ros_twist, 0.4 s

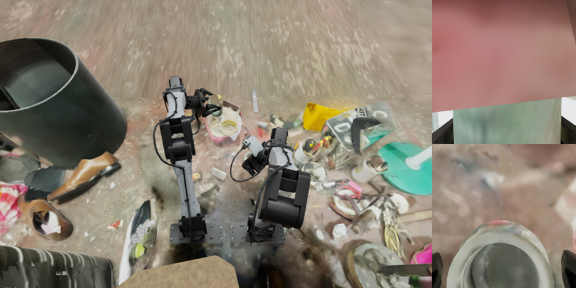R 287 -111 59, 36 37 -86, 72 -70 0, 92. L 523 36 145, 25 -91 -34, 97 26 1, 64. Camera -123 26 923, 49 1 -87, -1 -100 -2

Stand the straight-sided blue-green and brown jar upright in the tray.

right_twist: {linear: {x: -0.001, y: 0.001, z: 0.000}, angular: {x: 0.02, y: 0.00, z: -0.01}}
right_gripper: {position: 0.093}
left_twist: {linear: {x: 0.000, y: -0.001, z: 0.000}, angular: {x: 0.00, y: 0.00, z: 0.01}}
left_gripper: {position: 0.048}
